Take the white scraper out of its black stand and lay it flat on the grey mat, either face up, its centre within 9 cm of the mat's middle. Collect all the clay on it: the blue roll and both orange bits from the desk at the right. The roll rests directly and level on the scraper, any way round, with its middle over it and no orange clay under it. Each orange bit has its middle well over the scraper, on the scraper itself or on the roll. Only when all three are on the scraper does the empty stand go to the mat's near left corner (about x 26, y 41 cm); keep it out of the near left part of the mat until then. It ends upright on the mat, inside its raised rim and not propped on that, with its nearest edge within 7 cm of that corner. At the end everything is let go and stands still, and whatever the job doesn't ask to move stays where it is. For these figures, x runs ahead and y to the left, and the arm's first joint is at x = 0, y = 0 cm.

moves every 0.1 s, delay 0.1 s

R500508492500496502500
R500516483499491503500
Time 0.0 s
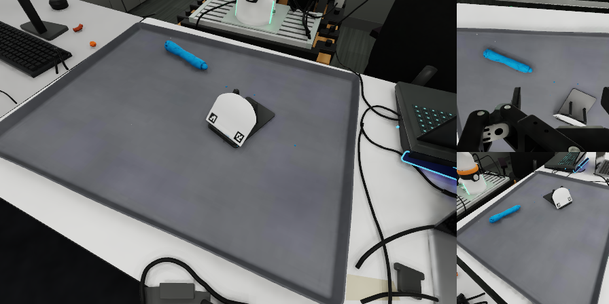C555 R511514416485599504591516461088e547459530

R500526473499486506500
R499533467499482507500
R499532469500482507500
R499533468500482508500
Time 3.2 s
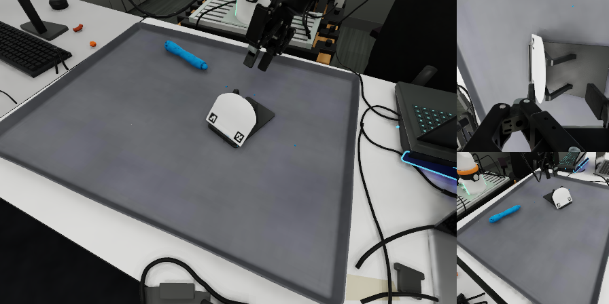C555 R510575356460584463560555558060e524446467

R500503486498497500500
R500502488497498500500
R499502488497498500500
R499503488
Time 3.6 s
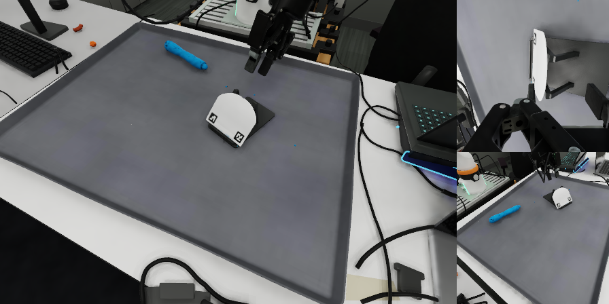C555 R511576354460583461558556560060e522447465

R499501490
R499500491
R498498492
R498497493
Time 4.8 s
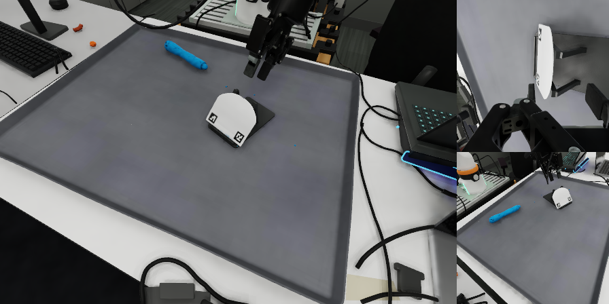C555 R510577351461582459558557559060e520448462

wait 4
R496507497496501504472
R493515493493501508472
R489521489492502509475
R489525486494503508484
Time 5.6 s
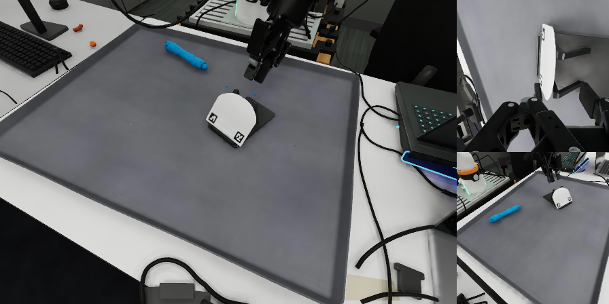C555 R508579351457578455554563556038e518449460

R491523484495503506494
R492520483496503505500
R494513487497502504500
R494511489498502504500
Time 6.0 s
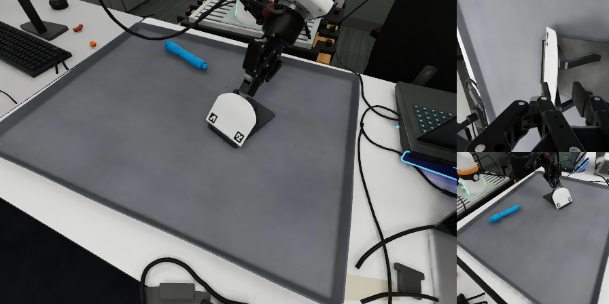C555 R506585348453574452553567552032e514452454

R493509490499501503500
R493507492499501503500
R493507492499501503500
R493507493500501503500
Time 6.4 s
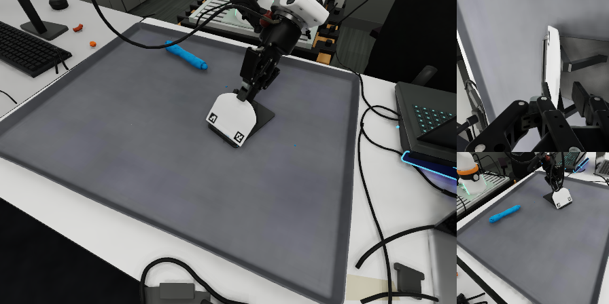C555 R504588345453574451553568551032e512454450

R495506494500501503500
R495506494500501503500
R494506494500501503500
R495505495500501503500
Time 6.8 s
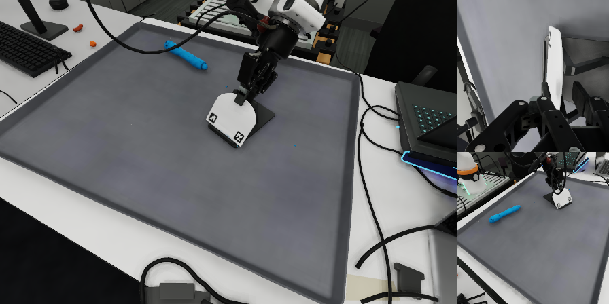C555 R504589344453574452553567551032e510455449

R496503496500501503500
R497502497500501503500
R497500498499501504500
R497500499499501504500
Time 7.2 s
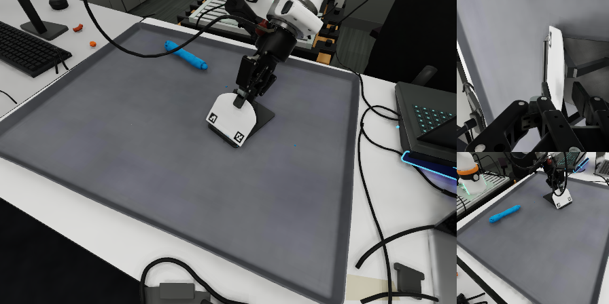C555 R503590343453574452554567551032e510456448

R498500499500501504500
hold
hold
hold
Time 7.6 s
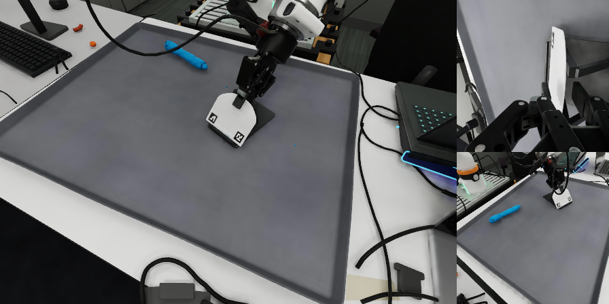C555 R503590343451572451551569551032e510456447

hold
R499500501
R499500501
R500500501500500499468
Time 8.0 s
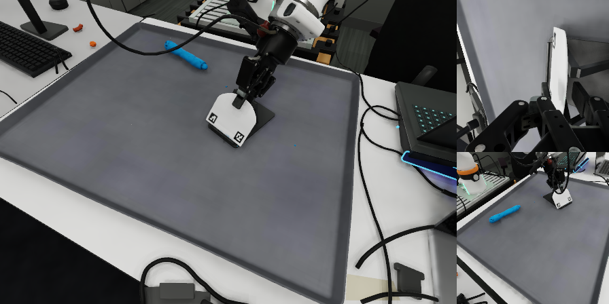C555 R502590343450572452551569550032e511456447

R500500501500500499468
R500500501500500499471
R500500501500500499481
R500500501500500499490
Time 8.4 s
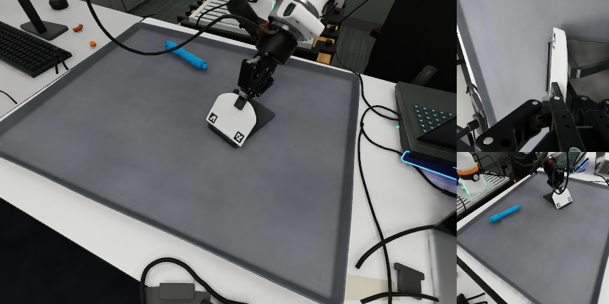C555 R502590343450572452552569550003e511456447

hold
hold
R503491503
R505482506
R508470509500499500498
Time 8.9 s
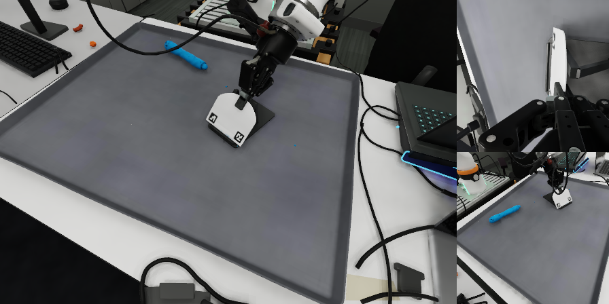C555 R502590343450572452553569550003e511456447

R510459512499498503498
R499454522496498508498
R488453531492498512498
R473469536492498512498
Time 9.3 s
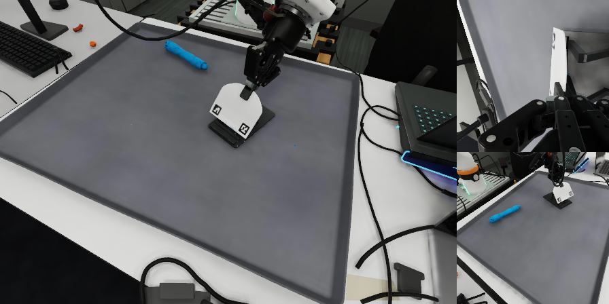C555 R504580344449570450552571547003e515452454

R462483536491499512498
R456495534492500510498
R453503531493500510498
R454506528493500509498
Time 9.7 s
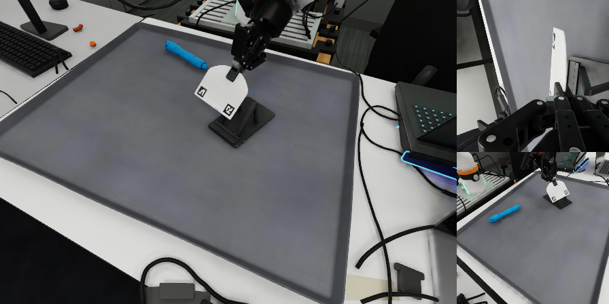C555 R495578352444562446546578543003e518449460

R457506525492500509498
R458506524492500509498
R459508523492499509498
R460509522492499508498
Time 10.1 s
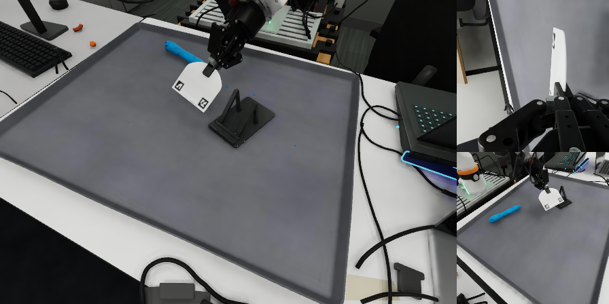C555 R480581361438553442539585536003e516449461

R469515518494499506498
R477519513495499505498
R485521508496498504498
R489521505497498503498
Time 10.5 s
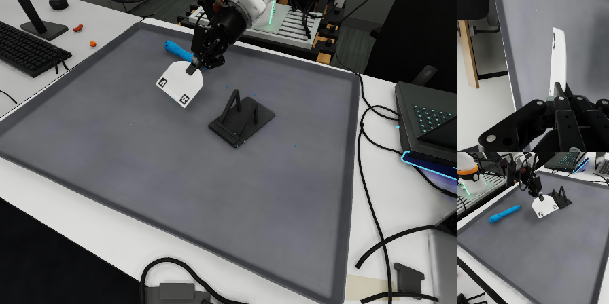C555 R472585366435547440534588532003e512450458

R491520504497498502498
R492518503497498502498
R495512501498498502498
R497510500
